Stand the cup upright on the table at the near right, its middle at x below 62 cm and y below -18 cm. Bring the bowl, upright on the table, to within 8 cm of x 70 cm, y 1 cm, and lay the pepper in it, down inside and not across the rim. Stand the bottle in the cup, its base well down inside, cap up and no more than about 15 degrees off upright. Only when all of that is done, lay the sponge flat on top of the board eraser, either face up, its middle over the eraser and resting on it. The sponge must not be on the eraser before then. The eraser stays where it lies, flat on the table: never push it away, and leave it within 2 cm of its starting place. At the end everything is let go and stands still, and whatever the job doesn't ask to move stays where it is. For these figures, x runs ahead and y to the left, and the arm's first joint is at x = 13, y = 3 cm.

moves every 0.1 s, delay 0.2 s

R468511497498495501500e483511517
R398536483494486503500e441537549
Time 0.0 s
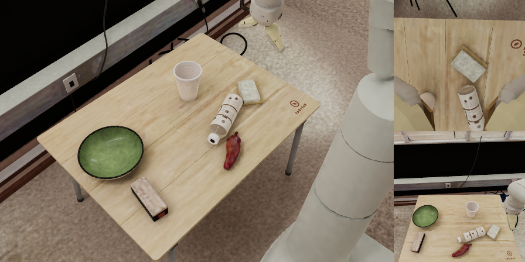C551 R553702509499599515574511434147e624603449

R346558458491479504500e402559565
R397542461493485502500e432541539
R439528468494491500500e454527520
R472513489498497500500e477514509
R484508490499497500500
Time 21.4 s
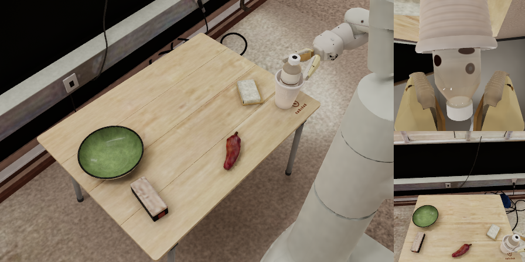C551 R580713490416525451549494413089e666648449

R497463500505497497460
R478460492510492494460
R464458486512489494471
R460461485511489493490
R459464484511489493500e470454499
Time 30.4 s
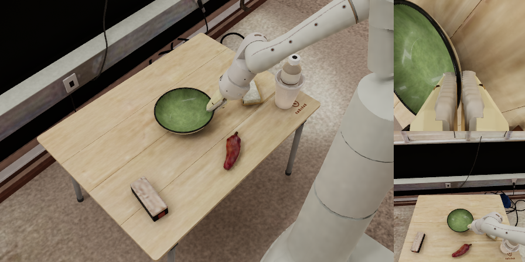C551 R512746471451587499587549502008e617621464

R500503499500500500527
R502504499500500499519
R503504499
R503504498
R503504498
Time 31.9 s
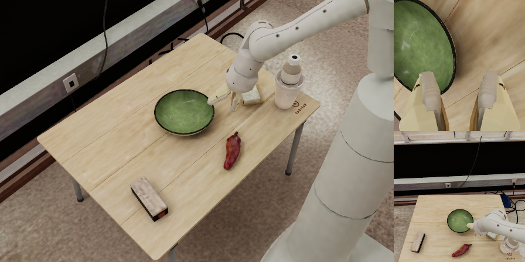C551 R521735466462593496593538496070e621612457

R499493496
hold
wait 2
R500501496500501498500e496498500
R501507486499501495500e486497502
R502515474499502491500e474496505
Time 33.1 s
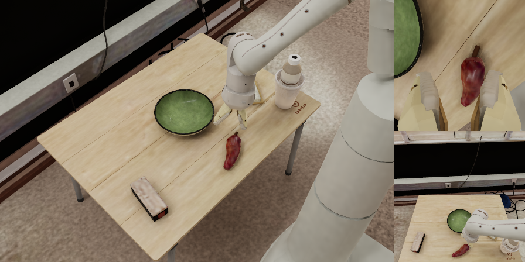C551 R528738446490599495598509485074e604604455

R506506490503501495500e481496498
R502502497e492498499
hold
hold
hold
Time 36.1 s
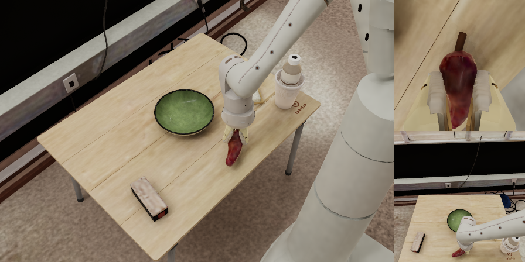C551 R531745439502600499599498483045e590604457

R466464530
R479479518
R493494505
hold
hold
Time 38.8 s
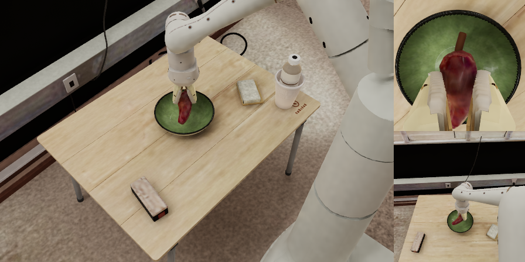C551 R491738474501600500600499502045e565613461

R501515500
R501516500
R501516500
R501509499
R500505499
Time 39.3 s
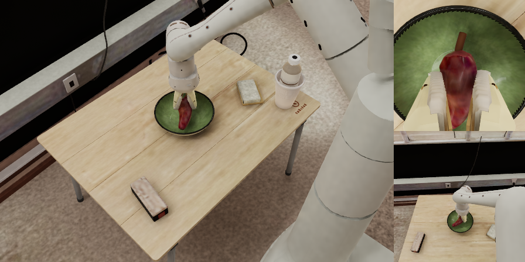C551 R491746474501600500600499502045e563616463

R500504500
R500504500501500500520
R500502501501500500520
R500500500500500500516
hold
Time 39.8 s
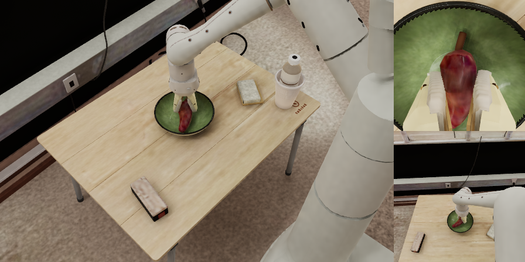C551 R491749474501600500600499502054e561618463

hold
hold
hold
R500495500
R500491500
R499479501
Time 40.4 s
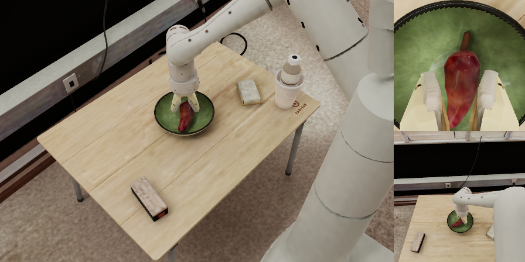C551 R491748474501600500600499502063e562617463

R499469500
R511461507500498501533
R525457514500497501533
R536459520501498501518
R538462520501497501500
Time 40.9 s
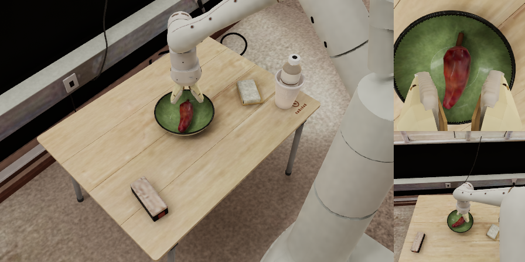C551 R495736475501600499600499505085e568611461

R524478512
R507492504
R500499498
R499499498
R499499498
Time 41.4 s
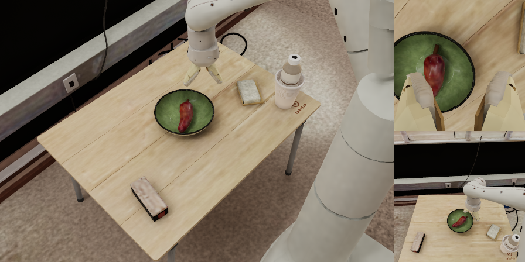C551 R506724482501600500600499507095e581604458

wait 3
R511506508e506502502
R541522528500498500500e524509508
R578540547500498499500e545516513
R603549550500499498500e558521513
R600546539e557520509
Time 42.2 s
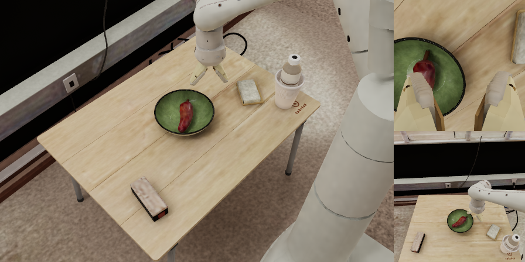C551 R520732491500600501599500512095e589606460

R571532522499501499500e541514505
R532515507e518507502
R508505501
R501502500
R501502500
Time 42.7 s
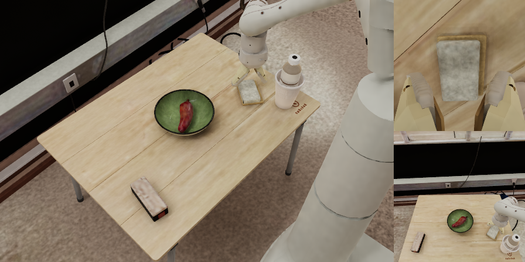C551 R548744502501600500599499513095e606612463

R501502500
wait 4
R500506500
R500512500
R501515500
R501515500
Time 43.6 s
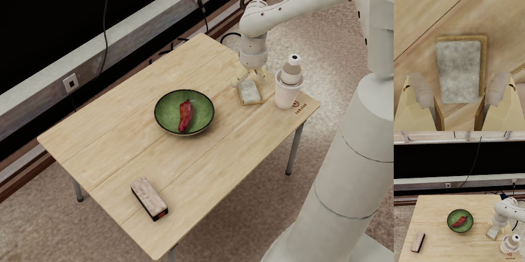C551 R548746502501600501599499513095e606613464

R500509499
R500510499500500500491
R500513500500500500491
R501509499499500500460
R500503500500500500460
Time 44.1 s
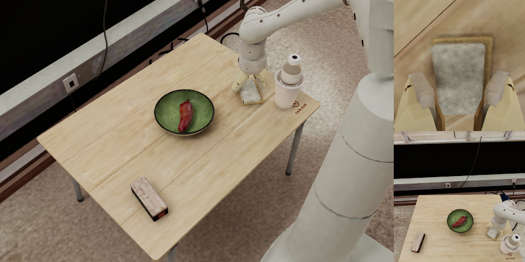C551 R548753502501600500599499513088e605616466

R500500501500500500460
R501500501500500500460
R501500501500500500460
R501500501500500500460
R501495501
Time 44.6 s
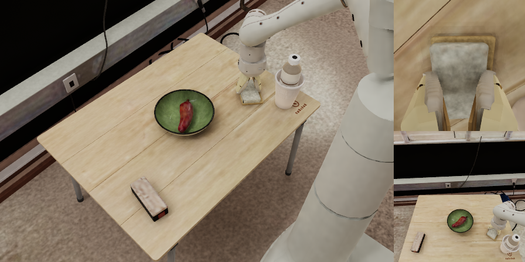C551 R548754502501600500599499513058e605617467

R500491500
R499481501
R499475501
R494460495
R488449488
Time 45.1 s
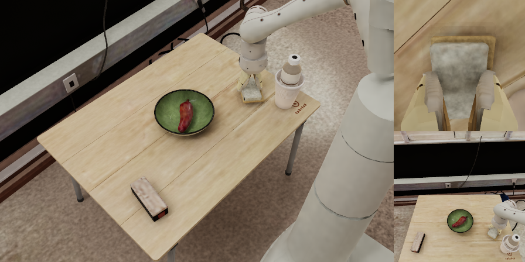C551 R549750502501600500599499513058e606615465

R484445484
R482447481
R480448479
R479448477
R487469486
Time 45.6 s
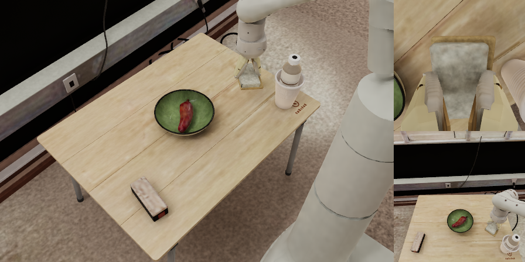C551 R542723493501600499599499512058e609602455

R494489496
hold
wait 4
R487504493500498499490e491503505
R454514474500493498490e468512516
R413527444499486497490e436526527
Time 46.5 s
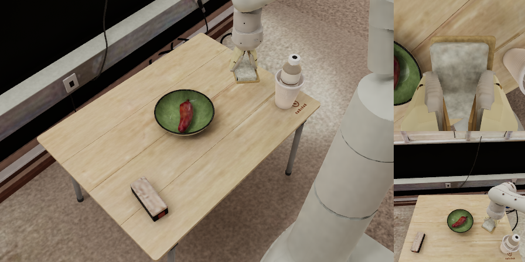C551 R538715489501600501599499513058e603599452

R384535410498480497490e407537528
R424524434498486499490e436525516
R426524417499485500490e428529507
R411529383501483500490e401541500
R433521400497485501490e424532497
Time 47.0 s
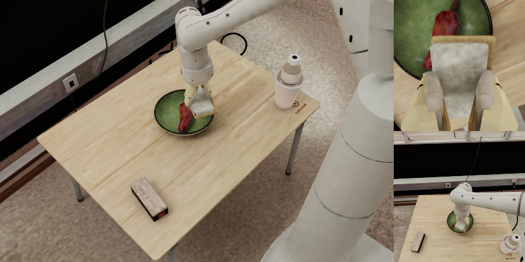C551 R500726460505600502594495534058e576610459

R451518403498487501490e430530487
R450518387500489502490e419537477
R456516369496486502490e417538470
R480510420497491501490e451524478
R494506468498496500490e481510491
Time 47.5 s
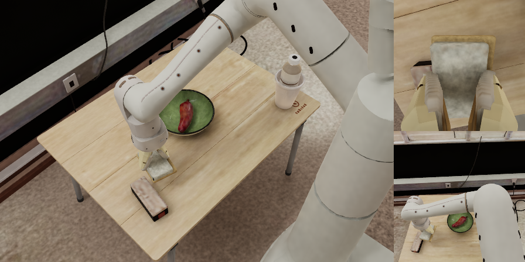C551 R468736404501600503584498554058e539626454

R499503495
hold
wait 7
R500506500
R500512500
R500515500
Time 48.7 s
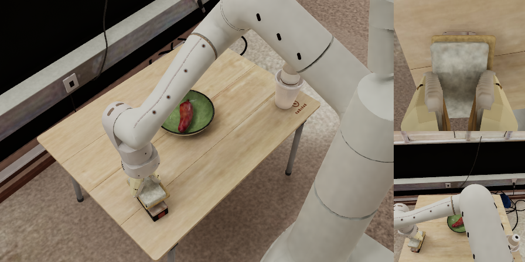C551 R465739390501600500581499559058e527632449

R501509499
R501505499
R500505499
R501504499501500500529
R501501499501500500529
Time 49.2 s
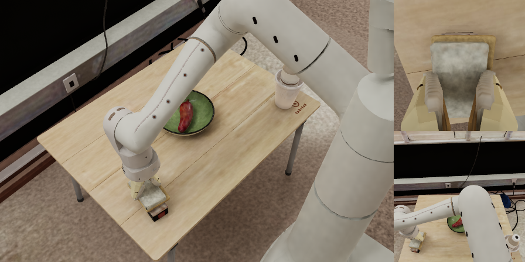C551 R465743391501600500581499559058e526634449

R501500499500499500523
R500500499500500500505
hold
hold
hold
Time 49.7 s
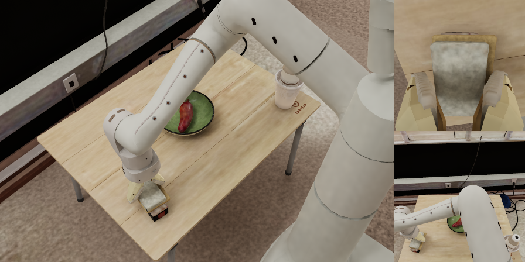C551 R465743390501600500581499558085e526634449

R500495500
R500491500
R499479500
R499469500
R504457507e521468498
R510449513e530462499
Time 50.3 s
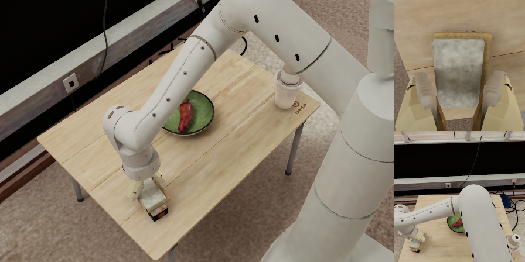C551 R466738390502600501581498559085e528631449

R516449524
R521452527
R513472518
R503490506
hold
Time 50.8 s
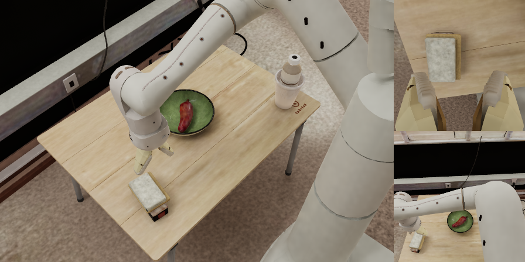C551 R473715399501600501581499558085e543616450

hold
hold
hold
hold
hold
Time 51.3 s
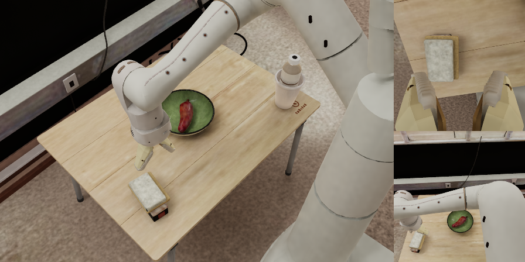C551 R473715399501600501581499559085e545615450

hold
hold
hold
hold
hold
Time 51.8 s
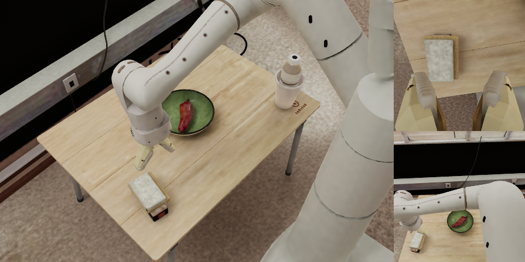C551 R473715399501600500581499558085e545615450

hold
hold
hold
hold
hold
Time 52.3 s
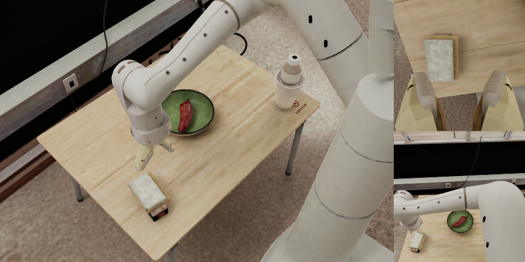C551 R473715399501600500581499558085e545615450

done
